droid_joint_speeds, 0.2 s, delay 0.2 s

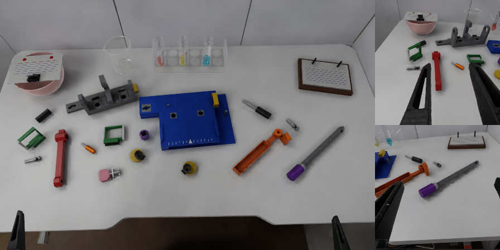R joints 1 2 -1 -1 -1 5, 129 -330 146, 100 -1 -5, -1 -100 -4, 94. L joints 0 15 -8 -8 6 -5, 138 343 193, 100 8 -2, 9 -99 8, 38. Camera 68 17 696, 46 -1 -89, -1 -100 0

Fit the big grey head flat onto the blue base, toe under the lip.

[0.00, 0.00, 0.00, 0.00, 0.00, 0.00, 0.01, -0.18, 0.75, -0.25, -0.45, 0.22, -0.03, 0.69]
